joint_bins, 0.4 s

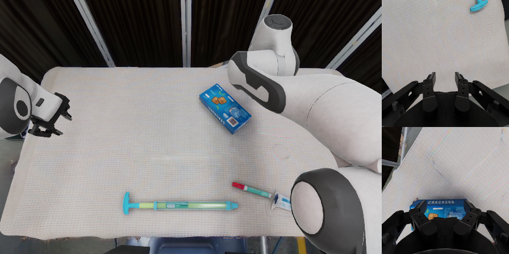R joints -4 38 11 -90 -8 127 11, 699 -193 124, 0 0 -100, -73 -69 0, 84. L joints 10 -4 10 -133 1 129 82, 469 417 227, 0 -1 -100, -95 31 0, 44. Camera 233 3 870, 37 1 -93, 6 -100 1

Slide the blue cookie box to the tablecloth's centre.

129 128 126 128 129 128 127 253 128 128 128 128 128 128 128 132
